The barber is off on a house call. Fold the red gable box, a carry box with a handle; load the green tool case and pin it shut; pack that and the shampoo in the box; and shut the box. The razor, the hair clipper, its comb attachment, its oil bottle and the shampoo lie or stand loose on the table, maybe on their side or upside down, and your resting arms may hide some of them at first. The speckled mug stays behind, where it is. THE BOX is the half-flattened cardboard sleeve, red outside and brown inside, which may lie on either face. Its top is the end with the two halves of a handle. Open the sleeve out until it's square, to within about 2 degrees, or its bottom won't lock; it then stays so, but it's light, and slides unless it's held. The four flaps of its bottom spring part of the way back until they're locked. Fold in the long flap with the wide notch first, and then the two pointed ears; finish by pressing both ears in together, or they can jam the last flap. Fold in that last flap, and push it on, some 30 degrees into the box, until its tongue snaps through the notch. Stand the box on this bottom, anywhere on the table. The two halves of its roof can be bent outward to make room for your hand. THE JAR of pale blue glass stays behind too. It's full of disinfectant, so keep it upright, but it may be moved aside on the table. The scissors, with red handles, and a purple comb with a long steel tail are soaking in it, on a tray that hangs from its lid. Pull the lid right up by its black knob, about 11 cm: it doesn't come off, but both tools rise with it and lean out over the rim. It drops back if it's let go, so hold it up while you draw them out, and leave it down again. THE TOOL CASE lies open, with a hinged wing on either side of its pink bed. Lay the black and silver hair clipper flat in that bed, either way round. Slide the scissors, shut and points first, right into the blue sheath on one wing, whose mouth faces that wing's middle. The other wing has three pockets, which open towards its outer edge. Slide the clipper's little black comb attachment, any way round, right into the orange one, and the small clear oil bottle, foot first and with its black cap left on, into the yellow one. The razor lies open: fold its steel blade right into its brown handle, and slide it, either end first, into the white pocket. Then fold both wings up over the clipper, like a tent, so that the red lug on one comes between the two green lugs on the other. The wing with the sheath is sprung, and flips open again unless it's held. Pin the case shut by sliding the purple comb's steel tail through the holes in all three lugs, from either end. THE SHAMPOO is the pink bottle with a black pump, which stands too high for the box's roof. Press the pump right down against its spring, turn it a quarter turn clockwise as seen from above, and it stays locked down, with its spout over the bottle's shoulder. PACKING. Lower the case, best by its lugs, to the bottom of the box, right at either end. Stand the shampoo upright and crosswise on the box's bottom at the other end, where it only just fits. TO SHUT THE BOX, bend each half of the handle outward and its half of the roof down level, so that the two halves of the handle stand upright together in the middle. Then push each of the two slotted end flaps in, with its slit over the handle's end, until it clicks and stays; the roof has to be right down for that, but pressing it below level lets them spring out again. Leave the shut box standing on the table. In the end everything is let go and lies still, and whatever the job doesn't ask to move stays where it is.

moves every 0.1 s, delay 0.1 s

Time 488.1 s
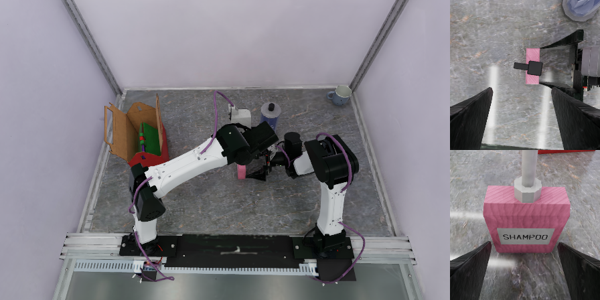C560 R515730359400509496496499600082 L506687355493571570600503507071

R492500501 L506497506
R492500501 L506497506
R494498502 L506497505
R497498502 L504498505
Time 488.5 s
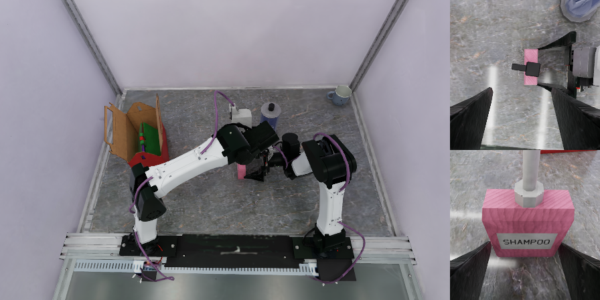C560 R512730358400509496496499600082 L508687356494571570600502507071

R499498502 L502499503
R500499503
R499499502501500500486
R499499502501500500486
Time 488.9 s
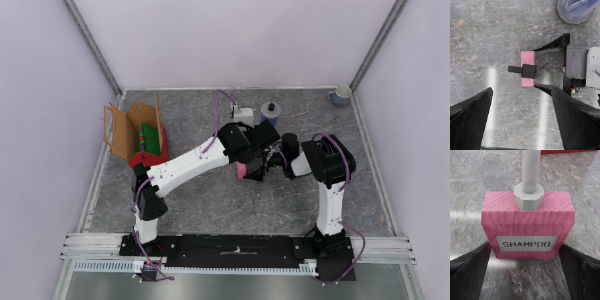C560 R512730358400509496496499600079 L508687357494570571600502506071

R500499502500500500489
R500499502500500500491
R500499502500500500491
R499499502500500500491
R500499501
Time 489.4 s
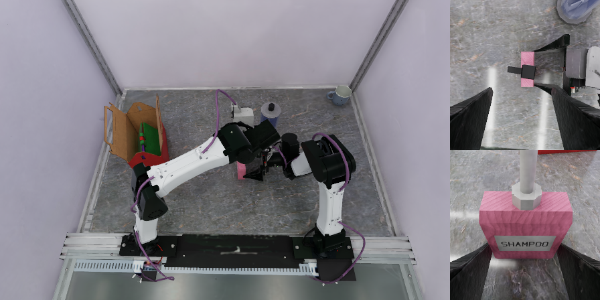C560 R512730359400509496496499600078 L508687357494571571600502506071

R500499501
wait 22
L499510505499501500500
L498518510
L497525513499502501500
L495522511
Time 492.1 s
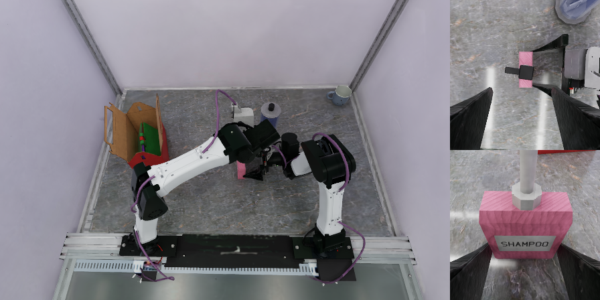C560 R512730359400509497497499600078 L508690358494571570600502506071

L497516509
L500511507501502499500
L499512506
L497509505
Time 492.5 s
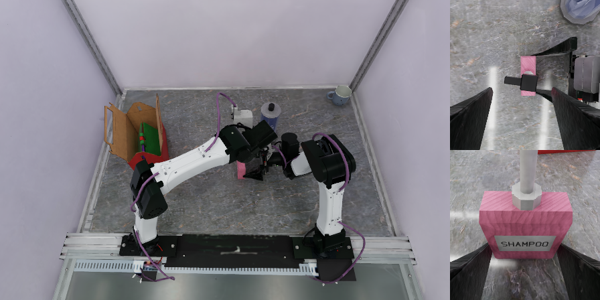C560 R512730359400509497497499600078 L508695361494572570600503505071

L497508505
L497507505
L497508504
L496509504
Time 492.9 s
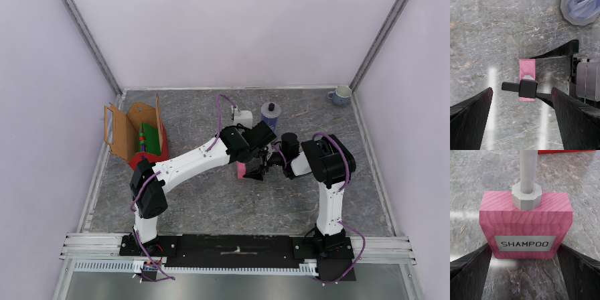C560 R512730359400509497497499600078 L508698362495571570600502505071

L496508503
L496506502
L496503501
L496502501
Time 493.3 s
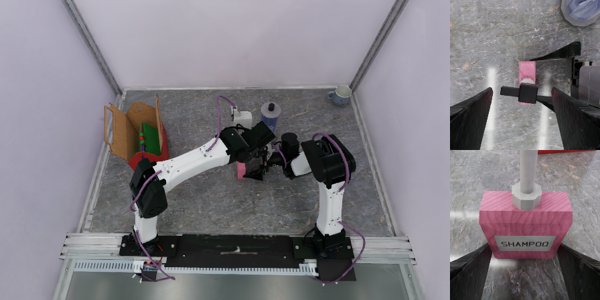C560 R512730359400509497497499600078 L509699363495571570600502505071

L495503500
L495503500
L495502500
L497497500
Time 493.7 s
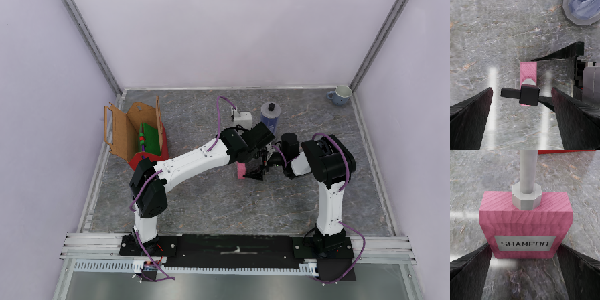C560 R512730359400509497497499600078 L508701363494572569600504504071

L499495500
L500494499
L500495499
L500497499501500499485
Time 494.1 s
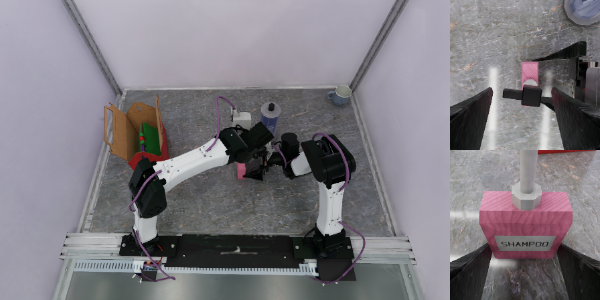C560 R512730359400509497497499600078 L507700363495571570600503504071

L500499499500500500485
L500501500500500500489
hold
hold
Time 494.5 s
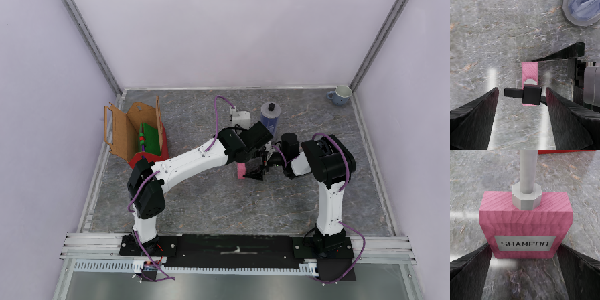C560 R512730359400509497497499600078 L507700363496571570600502504057

hold
L500501500500500500481
L500501500500500500481
L500501500500500500486
L500501500500500501494
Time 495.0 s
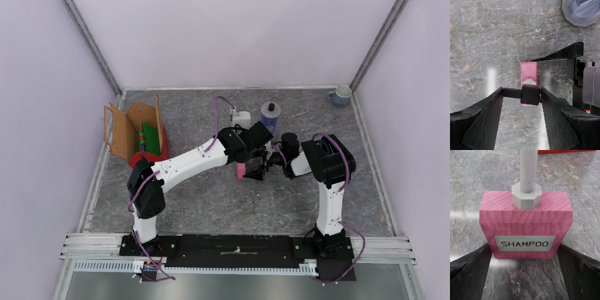C560 R512730359400509497496499600078 L507700363496571570600502504045

L500501500500500501494
L500501500500500500494
L500501500500500500475
hold
hold
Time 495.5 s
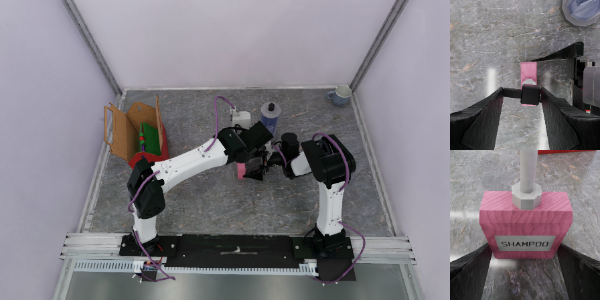C560 R512730359400509497496499600078 L507700363496571570600502504044

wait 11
L500507500
L500515500
L500522500
L500524500
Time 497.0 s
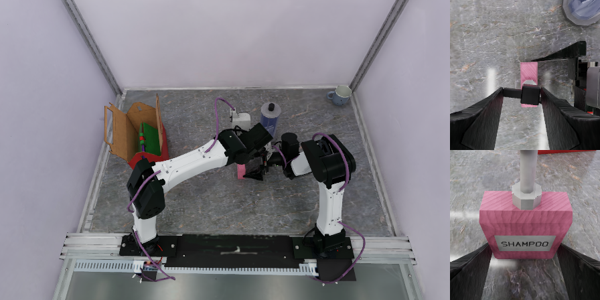C560 R512730359400509497496499600078 L507703363496571570600502504044

L500520500
L500516500
L499514500
L499514500
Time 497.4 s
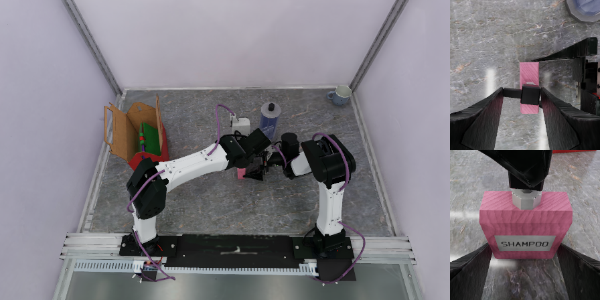C560 R512730359400509497496499600078 L507708363496571570600501504044

L500511500
L500509500
L500509500
L500509500
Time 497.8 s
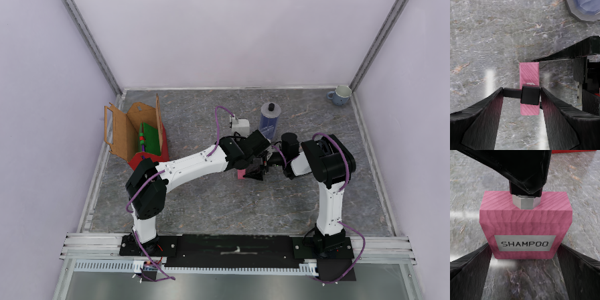C560 R512730359400509496496499600078 L507709363497571571600501503044

L500509500
L500508500
L501508500499508502490
L502508501499516502490
L503508502499523502490
L504508502498527502490
L504509502497529502490
